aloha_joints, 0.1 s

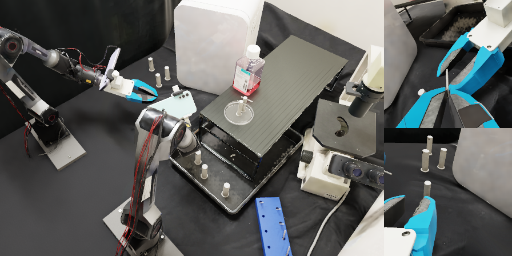R joints 17 110 -38 -51 -52 146, 386 36 58, 51 77 -38, 86 -49 15, 27. L joints 14 83 -19 77 -55 123, 340 82 105, 60 -70 -39, -80 -51 -30, 3. Camera -108 -562 904, 44 44 -79, 71 -71 0
[0.237, 1.455, -0.334, 1.339, -0.963, 2.140, 0.02, 0.302, 1.924, -0.670, -0.890, -0.912, 2.542, 0.19]

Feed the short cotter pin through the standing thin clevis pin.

[0.239, 1.477, -0.304, 1.253, -0.907, 2.034, 0.00, 0.334, 2.008, -0.720, -0.816, -0.926, 2.637, 0.20]
